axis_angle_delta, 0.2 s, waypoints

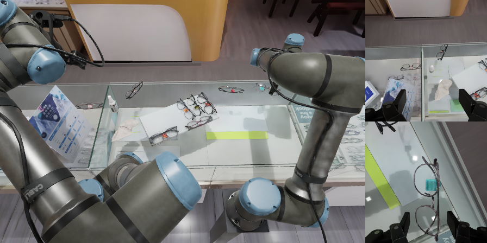R 631 -542 30, 0 0 -100, 89 -45 0, 66. L 380 343 420, 49 -1 -87, -2 -100 0, 88. Camera -196 -28 916, 57 -1 -82, -2 -100 0

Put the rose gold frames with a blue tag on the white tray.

right position: -0.1 0.0 -1.3; rotation: 0.21 0.98 -0.01 0.2; gripper: 6.5
